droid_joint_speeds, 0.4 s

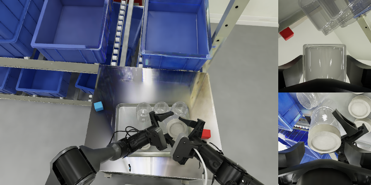R joints 51 68 -49 -29 27 -10, 256 -75 203, 65 46 -60, -76 33 -57, 85. L joints -44 112 -44 15 -60 30, 309 -70 138, 53 -85 -7, 70 39 60, 74. Camera 73 58 819, 48 3 -88, 7 -100 1

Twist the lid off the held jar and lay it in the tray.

[-0.06, 0.04, 0.03, 0.03, -0.10, -0.07, 0.33, 0.00, 0.00, 0.00, 0.00, 0.00, 0.00, 0.33]
